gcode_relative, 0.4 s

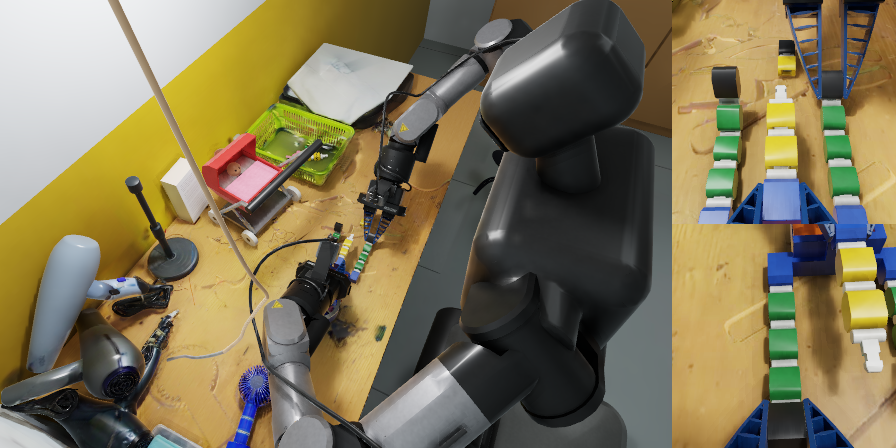R 300 -83 29, -4 70 -71, 100 5 -1, 18. L 335 33 52, 5 -90 -44, -100 -6 1, 18. Camera 118 469 866, 27 -53 -81, -89 -45 0

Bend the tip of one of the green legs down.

T1 G91 G1 X-0.5 Y3.3 Z-0.9 A-15.2 B-0.7 C-0.3 S0.0
T2 G91 G1 X0.0 Y0.0 Z0.0 A0.0 B0.0 C0.0 S0.0
